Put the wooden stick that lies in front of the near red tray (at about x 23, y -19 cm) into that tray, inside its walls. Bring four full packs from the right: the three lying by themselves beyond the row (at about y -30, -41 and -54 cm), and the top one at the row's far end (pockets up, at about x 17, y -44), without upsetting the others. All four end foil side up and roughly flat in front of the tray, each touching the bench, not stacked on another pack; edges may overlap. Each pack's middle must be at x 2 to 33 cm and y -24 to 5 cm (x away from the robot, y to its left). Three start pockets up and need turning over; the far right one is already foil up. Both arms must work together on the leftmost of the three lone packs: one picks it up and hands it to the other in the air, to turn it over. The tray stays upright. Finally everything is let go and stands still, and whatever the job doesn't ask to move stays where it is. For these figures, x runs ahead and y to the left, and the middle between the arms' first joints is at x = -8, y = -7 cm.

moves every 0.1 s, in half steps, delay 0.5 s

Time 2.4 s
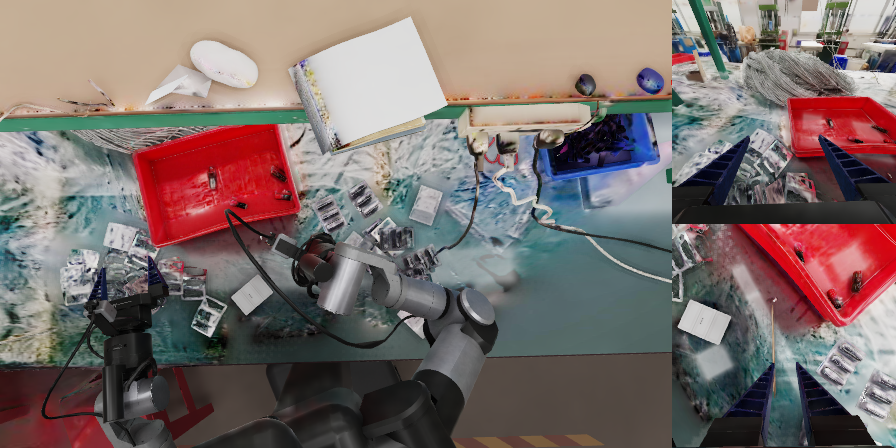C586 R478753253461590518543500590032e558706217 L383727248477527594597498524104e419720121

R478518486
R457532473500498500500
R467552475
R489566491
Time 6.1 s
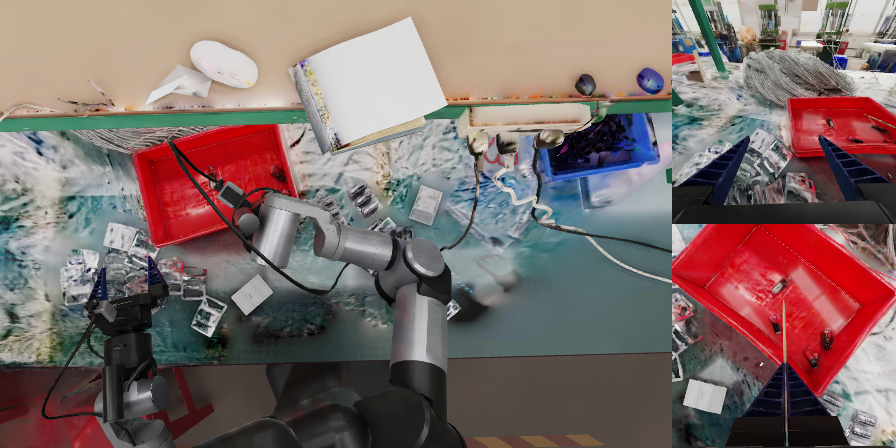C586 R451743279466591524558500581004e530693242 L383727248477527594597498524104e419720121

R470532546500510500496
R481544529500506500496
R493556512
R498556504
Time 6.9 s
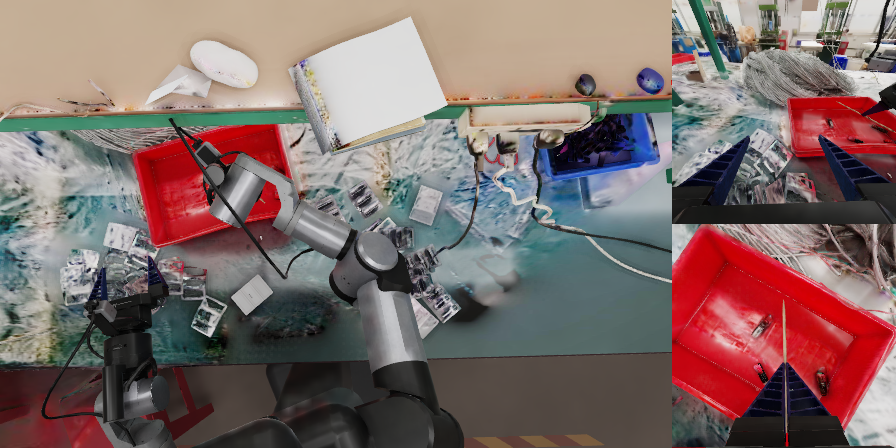C586 R437751299468590529569500573004e510687244 L383727248477527594597498524104e419720121

R499522502
R499518502
R500516500
R498516499
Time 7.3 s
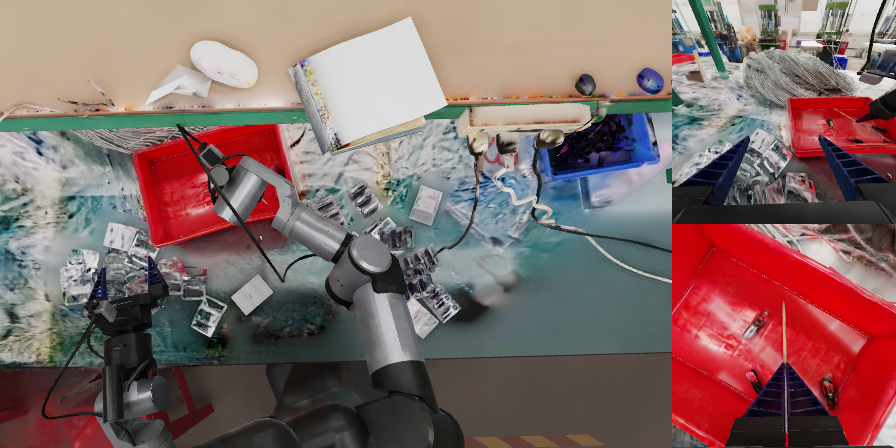C586 R437759299469591529569500573004e508688243 L383727248477527594597498524104e419720121

R500518500
R499514502
R500506500500500500522
R498502499500500500522
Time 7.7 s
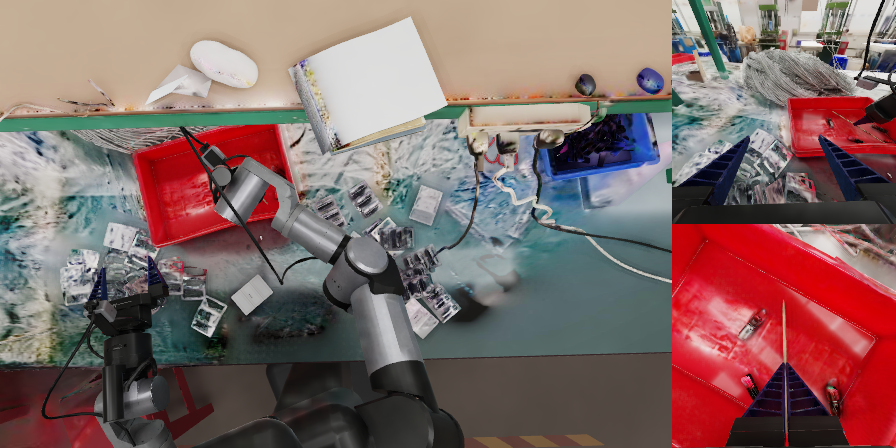C586 R437762300469591529569501573004e507689242 L383727248477527594597498524104e419720121

R498500499502500501516
hold
Re502492505
Re500490506
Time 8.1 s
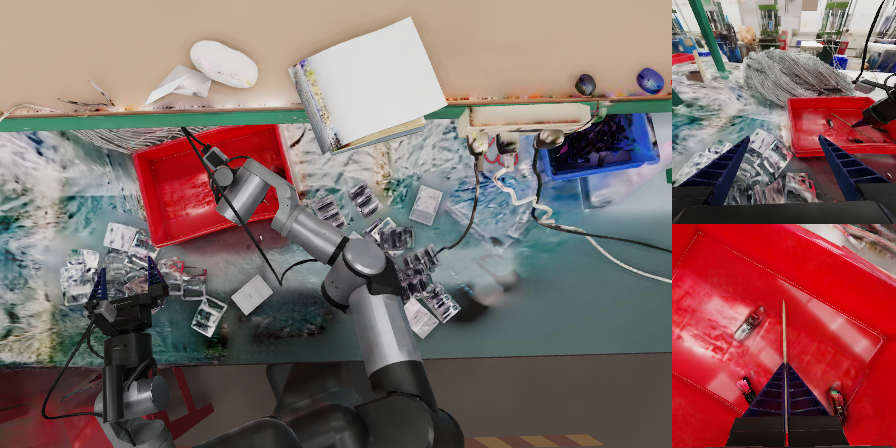C586 R437765300469591529569501573007e506690241 L383727248477527594597498524104e419720121

R500498504
hold
hold
hold
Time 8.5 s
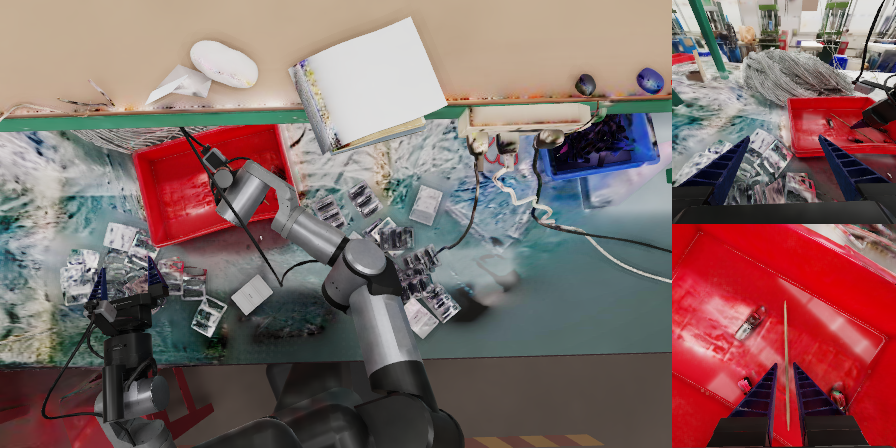C586 R437765299469590529569501573025e506690241 L383727248477527594597498524104e419720121

hold
hold
hold
R503468499
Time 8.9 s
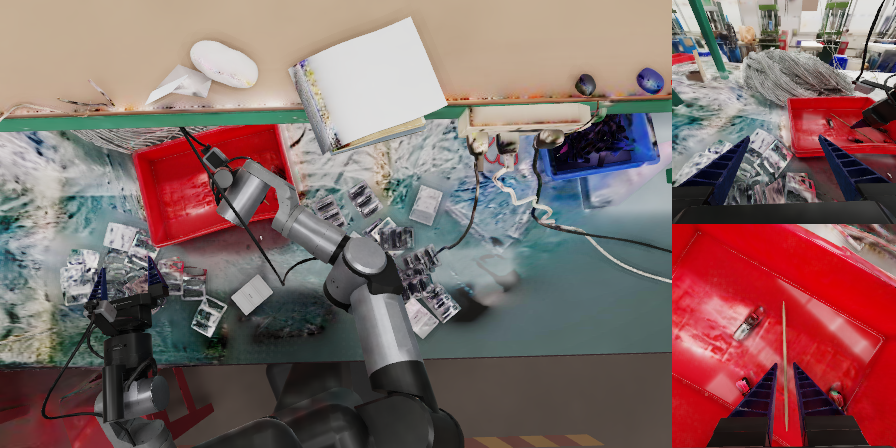C586 R437765300469590530569500573025e506689242 L383727248477527594597498524104e419720121

R504438500
R506410500
R510398498
R533426494500502500540
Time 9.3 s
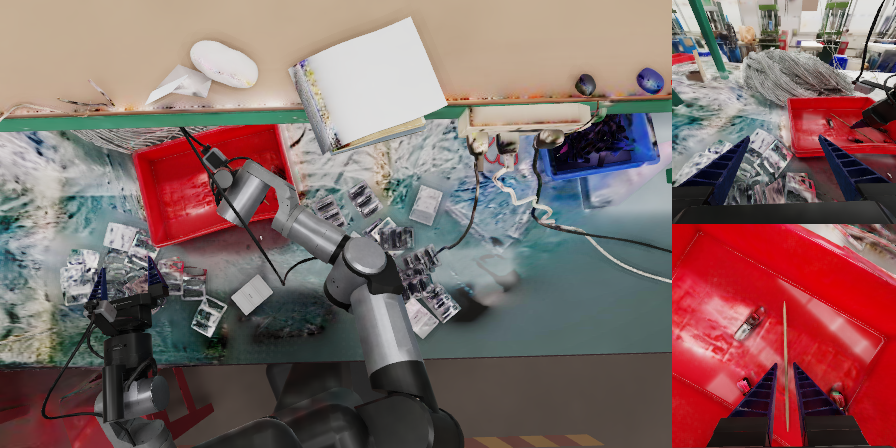C586 R437765300469590529569500573025e506689242 L383727248477527594597498524104e419720121

R554460490500504500540
R564482487500506500537
R563490489500506500518
R566498486500504500507
